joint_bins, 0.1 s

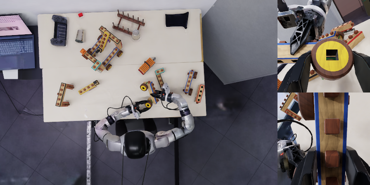R joints -37 -71 27 3 93 44 41, 291 -124 138, 32 88 -35, 57 -47 -68, 31. L joints -34 39 -60 -8 -6 -23 -5, 214 -86 124, 20 -98 9, -81 -22 -54, 51. Camera 240 -24 1505, 5 -1 -100, -9 -100 0

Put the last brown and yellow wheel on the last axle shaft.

128 128 128 128 128 128 128 0 128 127 128 133 128 126 128 32
